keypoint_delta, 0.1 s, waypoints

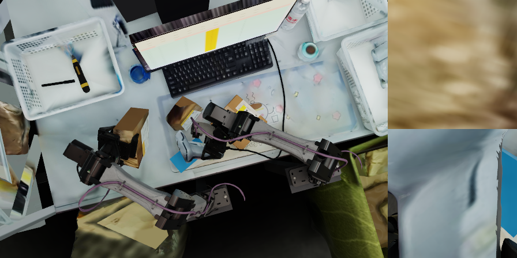R 37 1077 -6, -50 71 -50, 17 65 74, 66. L -234 999 52, 22 78 58, -94 3 33, 77. Camera 1247, 0 100 6, 100 0 0

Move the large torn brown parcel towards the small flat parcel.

R564489518490545570486482514 L499521532522533433443537452
